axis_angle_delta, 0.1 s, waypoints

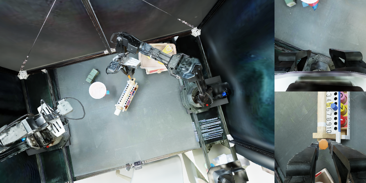R 205 -86 181, -68 6 -73, 54 70 -46, 12. L 74 279 253, 4 -9 -99, -92 -39 0, 39. Camera 41 -83 1002, 9 -3 -100, -25 -97 0

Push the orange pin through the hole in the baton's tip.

right position: -0.3 -0.3 -0.8; rotation: -0.64 0.62 0.45 1.2; gripper: 0.0
left position: 0.0 0.0 0.0; rotation: 0.89 -0.28 0.35 0.2; gripper: 4.0
